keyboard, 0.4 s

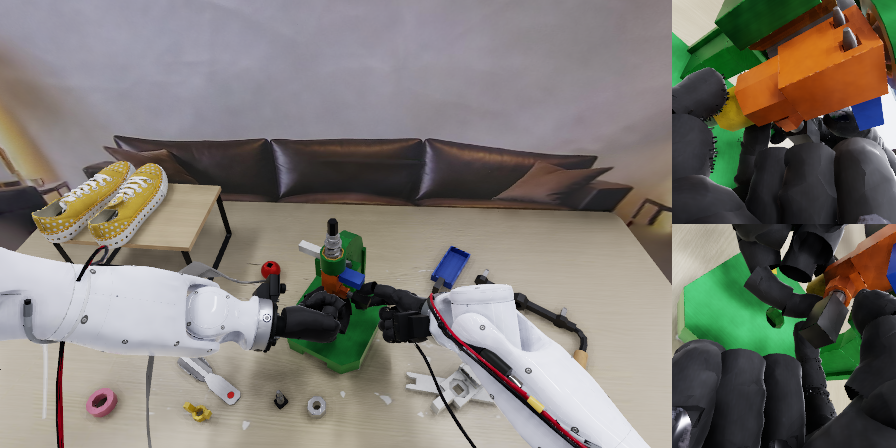R 41 550 381, -89 -3 46, -1 -100 -9, 32, tips -45 -125 197, -24 -161 197, -42 -128 96, -29 -131 86, -8 -124 83. L -8 572 405, 27 43 86, 95 0 -30, 24, tips -14 136 199, -9 163 184, -28 134 93, -16 135 89, 2 128 78. Camera 686, -1 69 73, 100 1 0

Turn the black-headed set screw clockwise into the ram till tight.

R> d2 r2 s1 i1 l1 z5 thumb -1 1 0 index -1 -1 1 L> x24
